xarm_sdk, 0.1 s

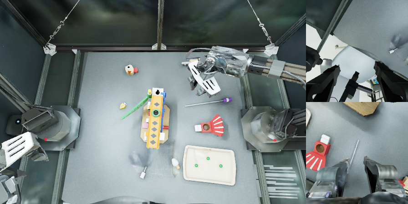R 133 -141 139, -14 3 -99, 88 46 -11, 25. L -158 356 315, -25 -18 -95, 58 -81 0, 56. Camera -146 29 828, 32 1 -95, 1 -100 0
right.set_servo_cartesian([132.5, -141.0, 139.2, -173.6, -5.1, 116.7])
right.set_gripper_position(349)
left.set_servo_cartesian([-157.9, 355.6, 315.1, -179.9, 17.7, 35.6])
left.set_gripper_position(786)

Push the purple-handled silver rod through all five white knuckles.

right.set_servo_cartesian([132.8, -154.3, 129.5, -173.6, -3.5, 115.3])
right.set_gripper_position(322)
left.set_servo_cartesian([-157.7, 355.6, 315.2, -179.9, 17.7, 35.6])
left.set_gripper_position(795)
